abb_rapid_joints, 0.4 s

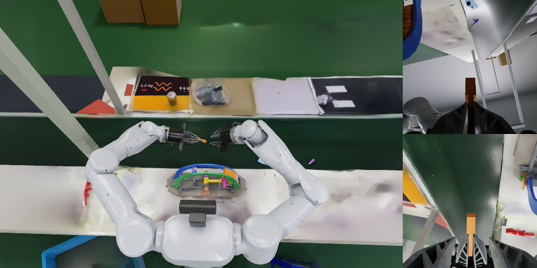R joints 158 38 -147 -104 -148 -41 -57, 456 -42 340, 23 68 -70, -97 10 -23, 29. L joints -13 -51 43 -74 88 35 58, 468 17 323, -5 -97 -22, 97 -10 21, 5. Camera -124 -32 1317, 53 4 -85, 3 -100 -2
T_ROB_R: MoveAbsJ [158.0,37.9,-147.2,-103.8,-147.9,-40.6,-57.4], vmax, fine, tool0;
T_ROB_R: g_MoveTo 28.5;
T_ROB_L: MoveAbsJ [-12.9,-50.9,42.7,-74.5,88.3,34.7,58.1], vmax, fine, tool0;
T_ROB_L: g_MoveTo 4.7;

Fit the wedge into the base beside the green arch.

T_ROB_R: MoveAbsJ [145.7,32.1,-140.3,-104.6,-137.3,-28.2,-50.1], vmax, fine, tool0;
T_ROB_R: g_MoveTo 40.4;
T_ROB_L: MoveAbsJ [-13.0,-48.5,42.6,-78.0,79.7,24.8,58.9], vmax, fine, tool0;
T_ROB_L: g_MoveTo 0.0;
